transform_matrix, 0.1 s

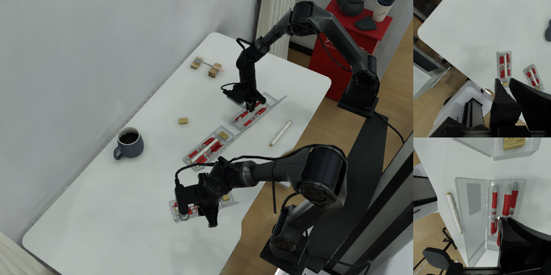R 329 -182 50, -20 5 -98, 95 -24 -20, 10. L 233 338 217, 25 3 -97, 67 -72 15, 24. Camera -26 742 1232, 30 -50 -82, -86 -51 0
right matrix: 0.248 0.949 -0.195 0.329 0.969 -0.243 0.048 -0.182 -0.002 -0.201 -0.980 0.050; gripper: 0.010
left matrix: 0.696 0.673 0.251 0.233 0.689 -0.724 0.031 0.338 0.203 0.152 -0.967 0.217; gripper: 0.024

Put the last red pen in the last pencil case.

right matrix: 0.247 0.948 -0.200 0.331 0.969 -0.242 0.048 -0.184 -0.003 -0.206 -0.979 0.039; gripper: 0.000
left matrix: 0.696 0.672 0.251 0.233 0.688 -0.725 0.032 0.338 0.203 0.150 -0.968 0.217
